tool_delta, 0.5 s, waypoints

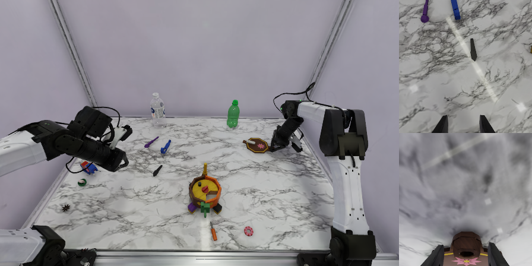R 363 635 667, -24 96 12, -41 1 -91, 39. L -254 483 428, 25 85 47, 88 0 -47, 34. Camera 659, 1 64 77, 100 -1 0

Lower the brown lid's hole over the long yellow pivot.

R501500502499500500474 L500500500500500500501
